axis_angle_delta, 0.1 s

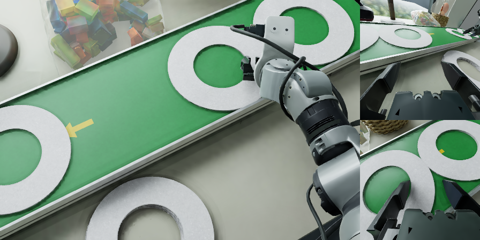R 411 -353 49, 63 -41 -66, -56 -83 -2, 65. L 305 164 51, 80 -53 -28, -50 -85 19, 83. Camera 64 26 673, 44 -25 -86, -49 -87 0

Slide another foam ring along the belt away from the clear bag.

right position: -0.5 -1.0 0.0; rotation: -0.17 0.14 -0.98 2.5; gripper: 6.6
left position: 0.0 0.0 0.0; gripper: 8.3
